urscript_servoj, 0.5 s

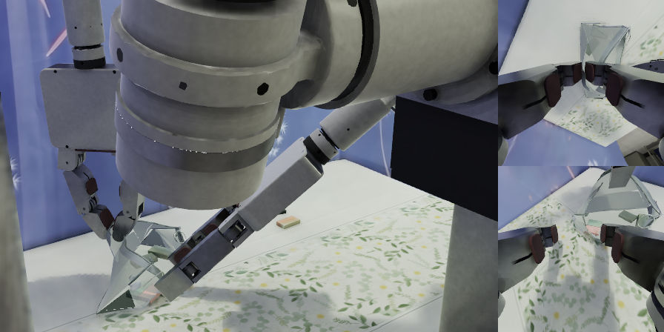R joints -3 101 125 93 -8 -35 -40, 431 209 60, 37 64 -67, 75 -64 -19, 100. L joints 163 -111 -73 -40 154 71 45, 572 241 78, -3 -3 -100, -78 -62 4, 18. Camera -342 628 582, 75 -55 -37, -59 -81 0
servoj([-0.0566, 1.7617, 2.1837, 1.6281, -0.1398, -0.6171, -0.6928]) # right
rq_move(2) # right
servoj([2.8505, -1.9326, -1.2723, -0.6985, 2.6858, 1.2338, 0.7801]) # left
rq_move(209) # left

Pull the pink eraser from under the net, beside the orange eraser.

servoj([-0.1023, 1.7576, 2.2006, 1.5916, -0.1389, -0.6046, -0.7346]) # right
rq_move(3) # right
servoj([2.8570, -1.9311, -1.2685, -0.6879, 2.6916, 1.2356, 0.7829]) # left
